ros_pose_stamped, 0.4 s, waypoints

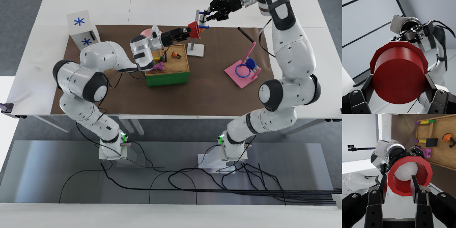R 476 -161 505, -6 85 -52, 7 -52 -85, 39. L 445 -90 435, 4 -93 36, -47 30 83, 75. Camera -310 20 1193, 36 -1 -93, 1 -100 1
right_pose: {position: {x: 0.4761, y: -0.1612, z: 0.5054}, orientation: {x: -0.872, y: -0.044, z: 0.010, w: 0.488}}
right_gripper: {position: 0.0394}
left_pose: {position: {x: 0.4448, y: -0.0899, z: 0.4352}, orientation: {x: 0.554, y: -0.122, z: 0.211, w: 0.796}}
left_gripper: {position: 0.0752}

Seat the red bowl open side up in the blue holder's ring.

right_pose: {position: {x: 0.4628, y: -0.1580, z: 0.5079}, orientation: {x: -0.870, y: -0.034, z: 0.020, w: 0.491}}
right_gripper: {position: 0.0398}
left_pose: {position: {x: 0.4573, y: -0.0969, z: 0.4275}, orientation: {x: 0.548, y: -0.110, z: 0.226, w: 0.798}}
left_gripper: {position: 0.0346}
